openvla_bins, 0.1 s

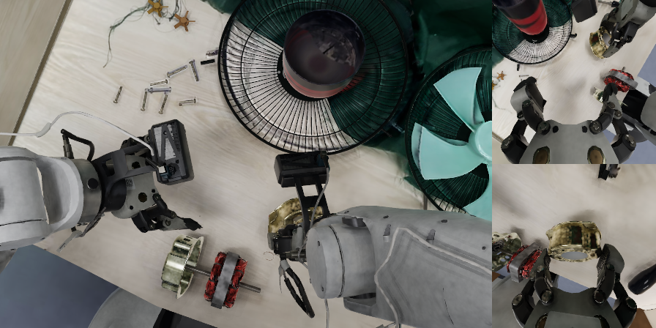R 83 105 873, -16 1 99, 98 -10 16, 92. L -78 21 793, 72 -7 69, 24 96 -15, 112. Camera 926, 0 -16 -99

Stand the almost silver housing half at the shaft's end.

128 131 127 144 124 115 110 128 128 128 128 128 128 239
